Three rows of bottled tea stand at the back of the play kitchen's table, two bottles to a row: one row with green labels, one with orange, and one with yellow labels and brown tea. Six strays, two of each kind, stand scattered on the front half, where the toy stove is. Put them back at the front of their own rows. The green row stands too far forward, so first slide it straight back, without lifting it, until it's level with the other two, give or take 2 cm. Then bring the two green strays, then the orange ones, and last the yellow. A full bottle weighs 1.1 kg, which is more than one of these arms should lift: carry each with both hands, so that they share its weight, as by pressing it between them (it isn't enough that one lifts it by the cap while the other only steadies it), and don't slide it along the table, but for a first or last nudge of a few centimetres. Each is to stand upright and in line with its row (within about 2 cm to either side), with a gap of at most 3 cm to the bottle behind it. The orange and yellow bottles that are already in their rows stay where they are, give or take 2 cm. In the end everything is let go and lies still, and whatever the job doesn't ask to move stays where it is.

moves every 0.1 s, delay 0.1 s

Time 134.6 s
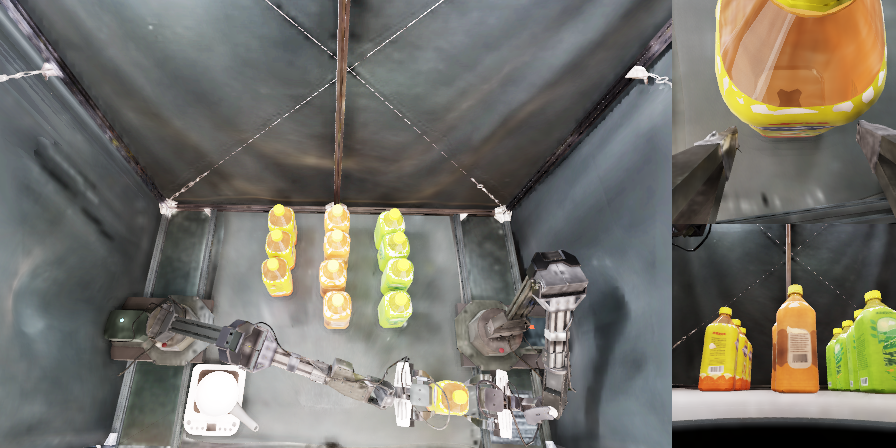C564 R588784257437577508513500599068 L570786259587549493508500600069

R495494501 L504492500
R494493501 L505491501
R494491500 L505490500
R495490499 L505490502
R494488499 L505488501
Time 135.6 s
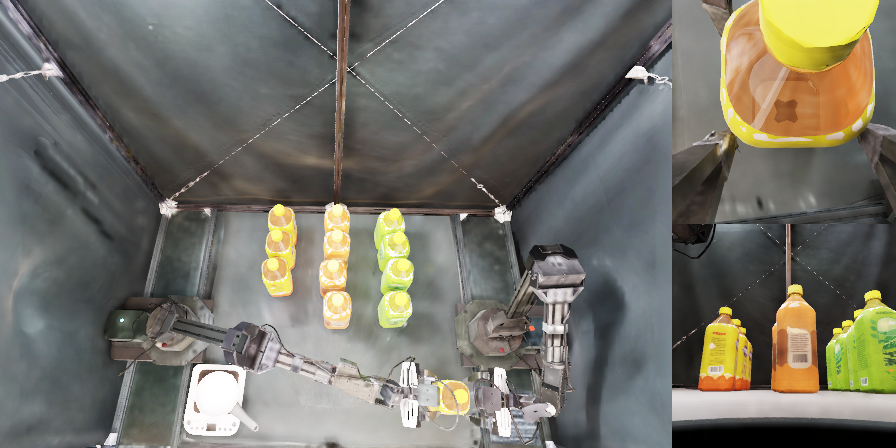C564 R586780258438578508511499599069 L573783259585552493508500600069

R492492499498502502500 L504487500500500497500
R492492499498502502483 L503488499500501497483
R492493499499502502483 L503488500499501497483
R492493498498502502484 L503487500499501497484
R493493499499502502490 L502489499500501497490
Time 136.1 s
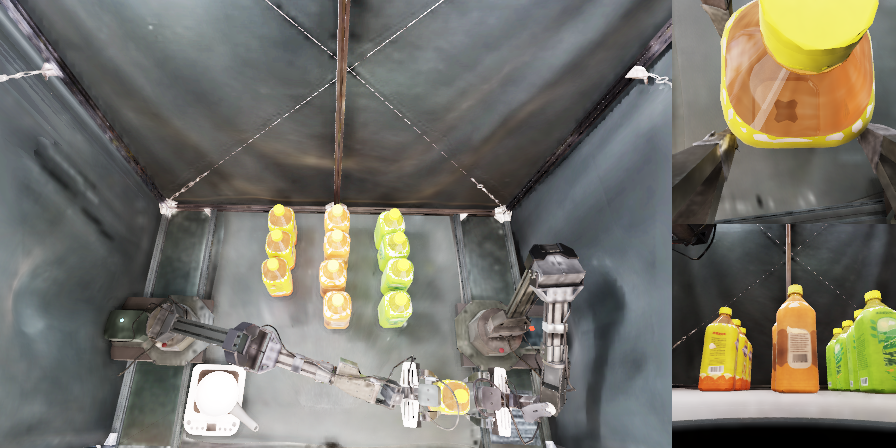C564 R587780258439579508511499599069 L573783259585552493508500600069

R493493499499502502490 L502489500500500497490
R493493499499502502490 L502488500500500497490
R492493499499502503490 L502488499500501497490
R492494499499502503490 L502488500500501497490
R493493498498502503490 L502488500499500497490
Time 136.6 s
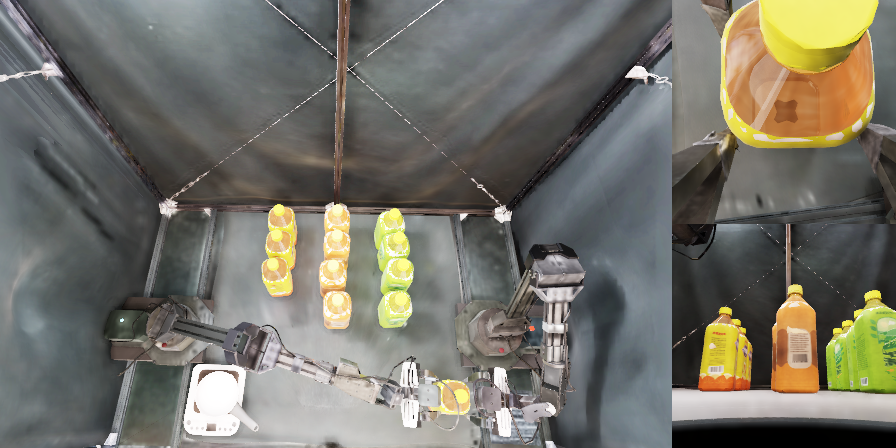C564 R587780258439579508511498599069 L573783259585552494508500600069

R493493498499502502490 L502488500499500497490
R493494499499502502490 L502489499
R492494499499502503490 L502489500
R492494499499502503490 L502489500
R493494499499502502490 L502489500
R492494499499502503490 L502489500
R492494499499502503490 L502489500
R492494499499502503490 L502489500
R495495500499502502490 L501489499
R498495501499502503490 L500490498
R498492500499502502490 L500483498
R497489500499502502490 L500476498
R497486499 L499472497
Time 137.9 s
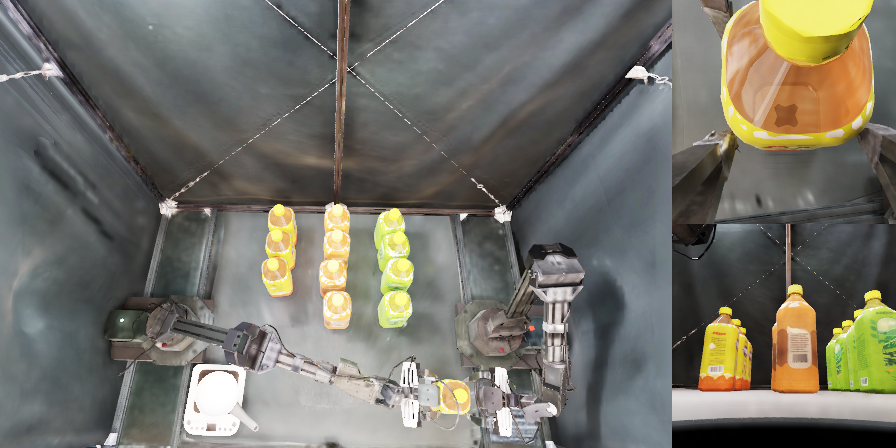C564 R587779259438578509512498599069 L573783260586551494507499600069

R498484498 L500470497
R498484497 L500468495499501497490
R498484497 L500467496499500497490
R492485498498503501490 L493468497499503498490
R485486499497505501490 L487470501499506498490
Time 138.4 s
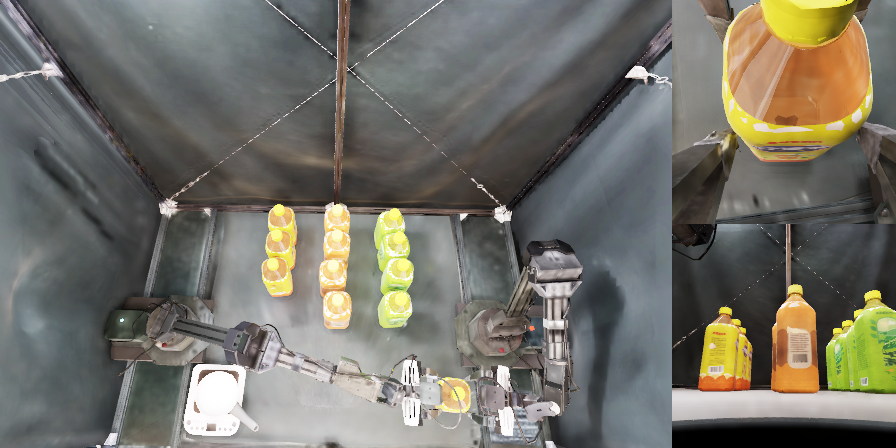C564 R586775259438578510513498599068 L573780261585553494508499600069

R475485501497509501490 L477470504499509499490
R468484503497511501490 L470470507499511500490
R462485504498511501490 L464472507499511501490
R458486503498510501490 L461474507499511501490
R456488504498510502490 L459476507499510500490
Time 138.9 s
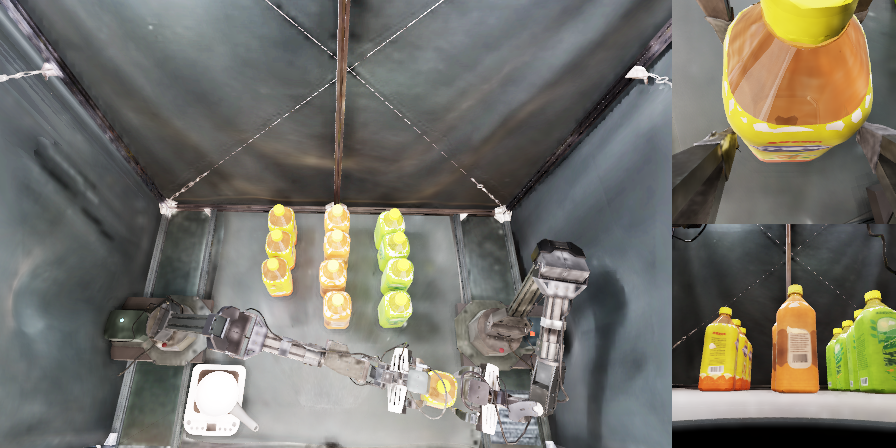C564 R574771263441578519527498596068 L561776266580557482523499597068

R455488504498509502490 L458477506499509500490
R469490501497505502490 L471480500498505499490
R468491502497504502490 L471481501498505499490
R463491502498505502490 L466482503498506499490
R468492502498505502490 L471482502499505499490
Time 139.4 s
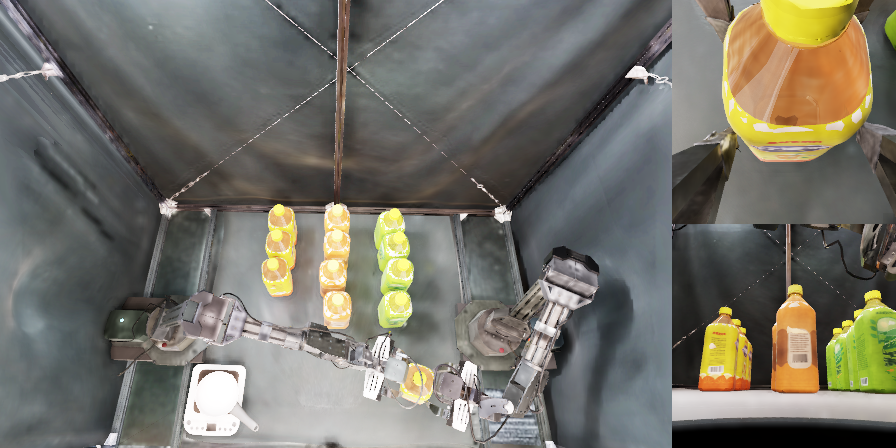C564 R559770266443579525537498593068 L547775271576560474533499594068

R467492503498504502490 L469483502498504499490
R462492504498504502490 L464484503498504499490
R466493504498504501490 L468485502498504499490
R465494504498503501490 L467487503498503499490
R461493506498503502490 L463489504498503499490
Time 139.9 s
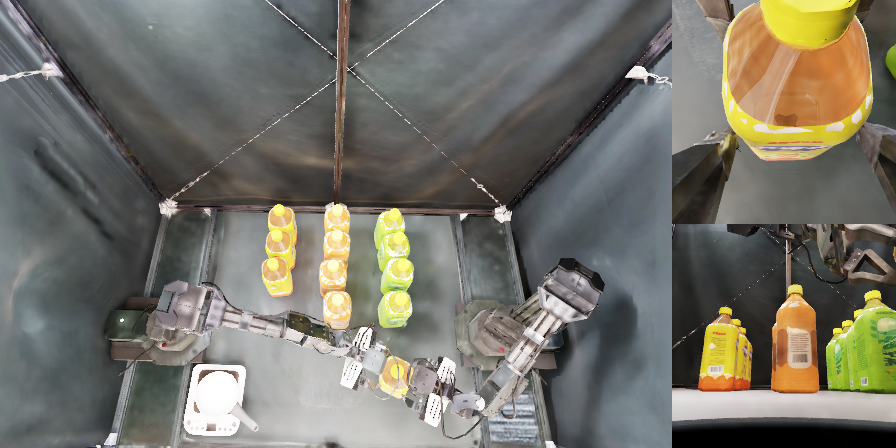C564 R546769269445579528543498590068 L534774275573561470539499592068

R464494505498503502490 L466488503498503499490
R463494506498502502490 L465489503498502499490
R459494507498502502490 L462490504498502499490
R461494507498502502490 L464490504498502499490
R461494508 L463490505497501498490
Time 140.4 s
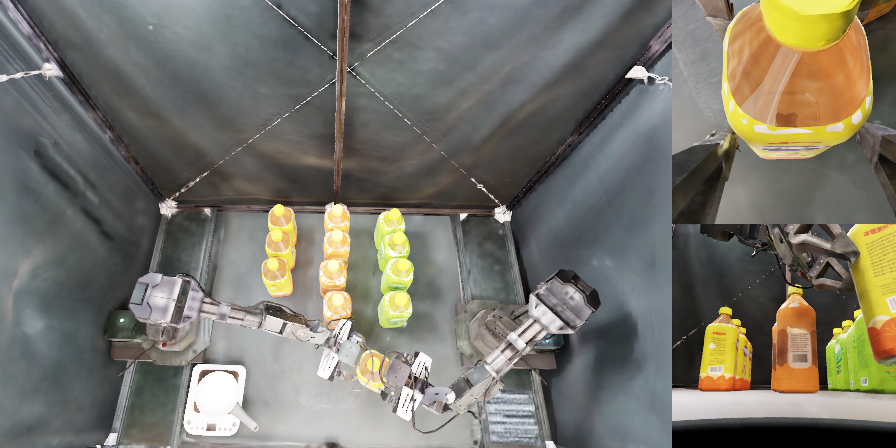C564 R531770273446579530547498588068 L519775279571562467543499590068

R458494508498501502490 L460491505497501498490
R461495508 L463491504497500499490
R463495508497500502490 L465491504497500499490
R466495508497499501490 L468493503497500499490
R469495508 L471493503497500498490
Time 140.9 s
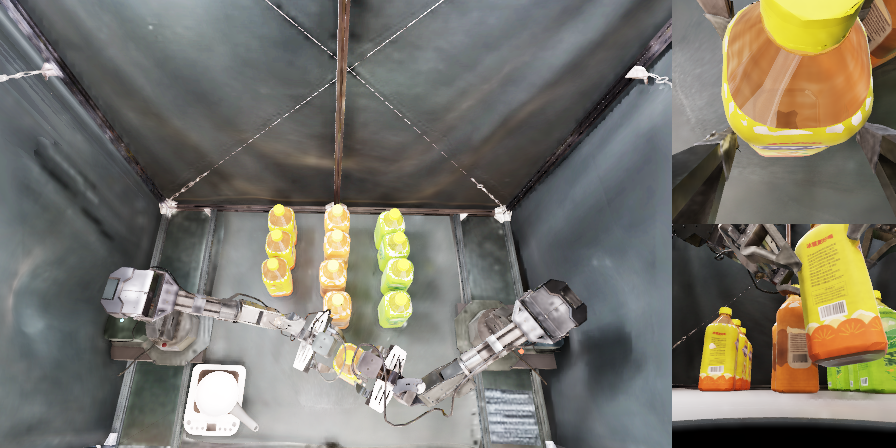C564 R517770278447579530547498588068 L504775284571562467543499590068

R473494506498500502490 L476493501497500498490
R481493503498500503490 L484492498497500499490
R483493503498500503490 L487492497497499499490
R484492503497500503490 L488493498497499499490
R484492504497500502490 L488494499
